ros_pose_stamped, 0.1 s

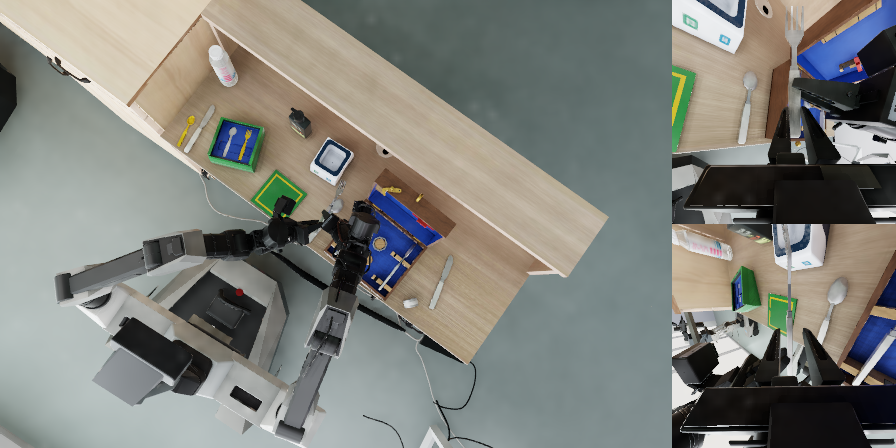R 506 -131 141, 33 67 -67, 3 -72 -70, 28. L 470 -115 144, 72 -49 -49, -1 -71 71, 15. Camera 355 -239 1499, 10 6 -99, 51 -86 0
right_pose: {position: {x: 0.5059, y: -0.1307, z: 0.1411}, orientation: {x: -0.912, y: 0.051, z: -0.161, w: 0.374}}
right_gripper: {position: 0.0276}
left_pose: {position: {x: 0.4701, y: -0.1154, z: 0.1438}, orientation: {x: 0.850, y: 0.146, z: 0.364, w: 0.353}}
left_gripper: {position: 0.0154}

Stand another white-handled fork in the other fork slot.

right_pose: {position: {x: 0.5083, y: -0.1243, z: 0.1361}, orientation: {x: -0.912, y: 0.049, z: -0.162, w: 0.373}}
right_gripper: {position: 0.0266}
left_pose: {position: {x: 0.4701, y: -0.1153, z: 0.1437}, orientation: {x: 0.850, y: 0.146, z: 0.364, w: 0.353}}
left_gripper: {position: 0.0000}
